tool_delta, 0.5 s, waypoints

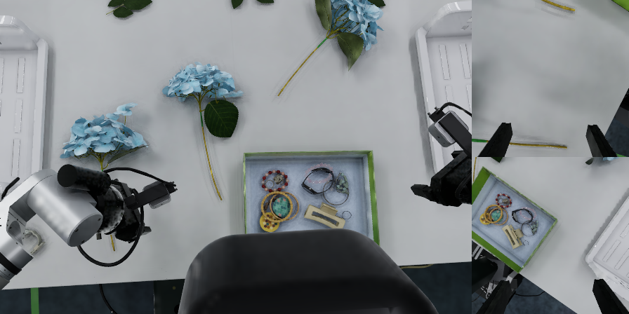R 346 790 116, -25 95 21, 78 7 62, 87. L -205 961 64, 27 96 3, 44 -10 -89, 79. Camera 1055, 0 98 18, 100 0 0

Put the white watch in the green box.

R500500500500500500501 L250447456514473465499
